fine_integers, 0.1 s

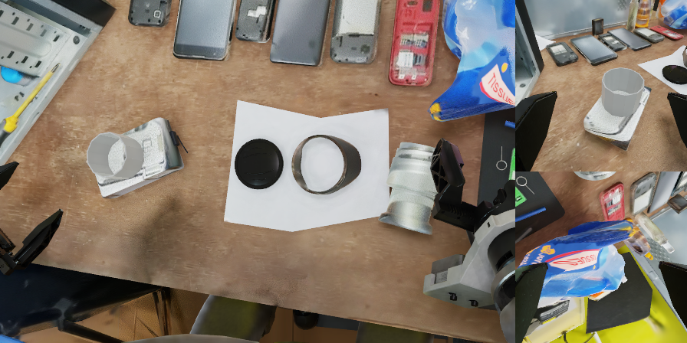R 206 -225 150, 66 20 -72, 29 82 50, 82. L 176 267 126, 74 -63 -23, -64 -77 2, 82. Camera 162 -197 709, 6 31 -95, 2 -95 -31
20557,-22535,14997,6098,23641,5122,8180,17576,26679,12570,20466,-7262,16004,8180

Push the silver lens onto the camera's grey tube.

19992,-21082,14280,5872,24692,3954,8180,17669,26592,12270,20095,-7715,15960,8180
